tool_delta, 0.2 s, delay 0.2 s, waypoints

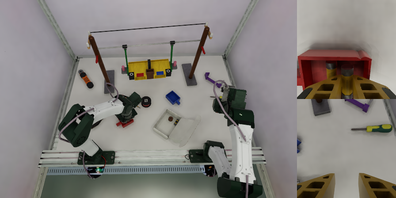R 350 735 389, 12 77 63, 98 0 -18, 25. L -139 916 393, -9 98 15, 84 -1 54, 11. Camera 950, -1 87 50, 100 1 0

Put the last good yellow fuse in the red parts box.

R492491503498495503499 L498499504501500501513
